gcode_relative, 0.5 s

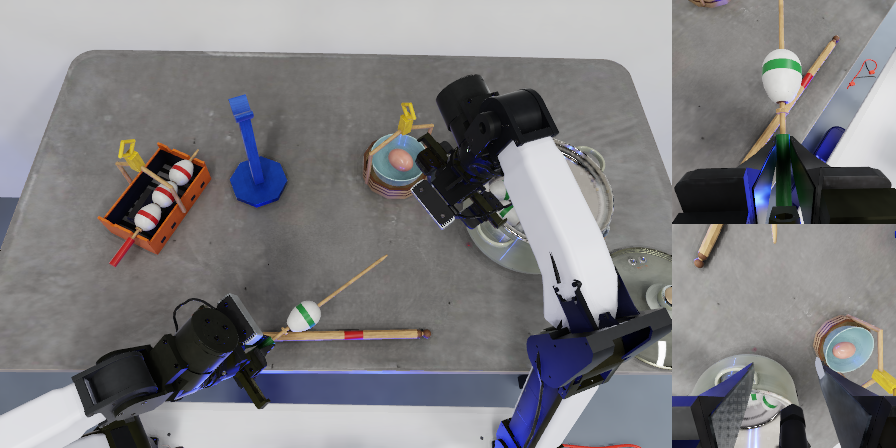R 361 -183 221, 15 4 -99, 80 59 14, 57. L 151 95 133, 37 -50 -78, -80 -60 0, 12. Camera -6 -1 852, 45 -1 -89, 1 -100 2

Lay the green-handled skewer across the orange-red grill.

T1 G91 G1 X-17.5 Y21.1 Z-1.8 A2.4 B2.9 C-17.4 S58.0
T2 G91 G1 X-0.4 Y-0.4 Z0.0 A-0.2 B0.1 C-0.1 S0.0
